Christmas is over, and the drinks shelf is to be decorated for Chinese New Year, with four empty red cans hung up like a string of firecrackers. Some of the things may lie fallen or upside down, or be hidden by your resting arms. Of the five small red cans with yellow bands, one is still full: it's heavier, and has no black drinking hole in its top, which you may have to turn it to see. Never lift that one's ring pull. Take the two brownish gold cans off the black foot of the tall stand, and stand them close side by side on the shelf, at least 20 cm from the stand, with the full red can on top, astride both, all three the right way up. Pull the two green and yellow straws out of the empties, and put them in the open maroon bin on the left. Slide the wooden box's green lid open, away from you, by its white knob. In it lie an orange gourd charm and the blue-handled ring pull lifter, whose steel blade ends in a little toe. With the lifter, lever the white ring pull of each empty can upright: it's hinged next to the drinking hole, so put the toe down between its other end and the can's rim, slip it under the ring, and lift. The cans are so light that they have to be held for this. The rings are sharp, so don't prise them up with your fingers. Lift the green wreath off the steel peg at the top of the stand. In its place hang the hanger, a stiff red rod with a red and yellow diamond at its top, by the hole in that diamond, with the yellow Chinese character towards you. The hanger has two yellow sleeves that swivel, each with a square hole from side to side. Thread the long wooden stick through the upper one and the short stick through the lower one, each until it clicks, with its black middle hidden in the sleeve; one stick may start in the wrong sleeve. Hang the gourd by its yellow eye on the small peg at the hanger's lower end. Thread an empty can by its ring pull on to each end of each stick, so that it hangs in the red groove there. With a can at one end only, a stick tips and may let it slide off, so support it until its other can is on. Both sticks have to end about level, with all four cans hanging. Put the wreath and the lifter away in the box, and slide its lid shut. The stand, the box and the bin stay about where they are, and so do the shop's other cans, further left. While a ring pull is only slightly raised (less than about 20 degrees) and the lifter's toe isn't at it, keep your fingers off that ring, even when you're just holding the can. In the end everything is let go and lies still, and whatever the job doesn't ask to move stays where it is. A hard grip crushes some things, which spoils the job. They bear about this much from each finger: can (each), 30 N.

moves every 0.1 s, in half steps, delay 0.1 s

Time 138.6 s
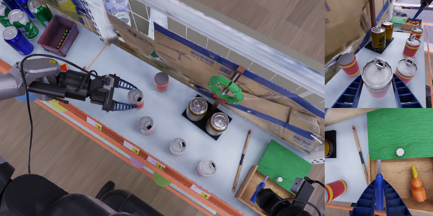C572 R579696244500590543579526445015e585616150 L482687316593534488487500401052e382621287

R500502496
hold
hold
hold
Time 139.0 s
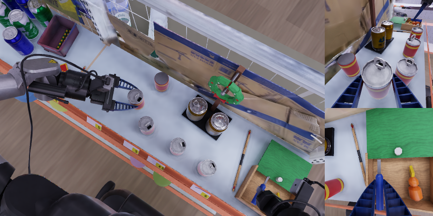C572 R579696244500590543579526445015e585614151 L482687316593534488487500401052e382621287

hold
R497512499
R495524503
R494532501e503466525
R496530500e507508514
R496528500
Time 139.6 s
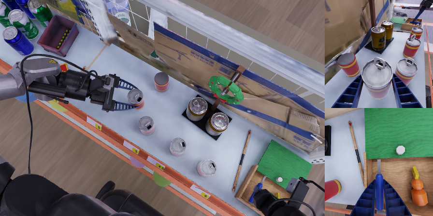C572 R578701244501590543579525445015e586613153 L482687316593534488487500401052e382621287

R492528506
R492528506
R495520504
R497512504
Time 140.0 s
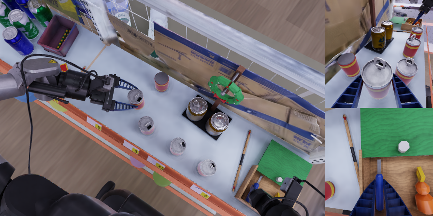C572 R577706244500590543580526445015e587621152 L482687316593534488487500401052e382621287

R499510503
R498510501
R498506501498500501514
R501502502498500501506
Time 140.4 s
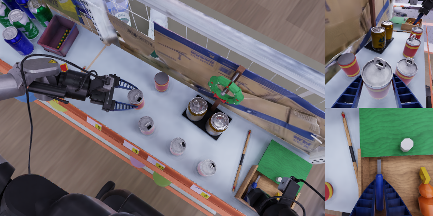C572 R577708245500590543580526445016e587623153 L482687316593534488487500401052e382621287

hold
hold
hold
hold
